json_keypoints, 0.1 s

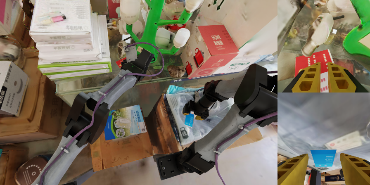R 193 -440 -97, -19 11 -98, -54 -84 1, 60. L 528 -139 16, 80 7 -59, 10 -99 2, 9. Camera 95 -22 615, 37 -20 -91, -23 -97 12
{"right": {"points": [215.0, -453.2, 19.8, 213.9, -406.1, -97.5, 171.3, -473.3, -97.1]}, "left": {"points": [431.8, -147.3, 87.0, 529.8, -153.2, 16.4, 526.8, -123.9, 15.9]}}

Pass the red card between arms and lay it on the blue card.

{"right": {"points": [215.8, -454.0, 48.4, 215.7, -407.5, -69.2, 173.1, -475.1, -68.8]}, "left": {"points": [430.0, -147.0, 81.9, 526.3, -151.2, 9.0, 523.3, -122.0, 9.3]}}
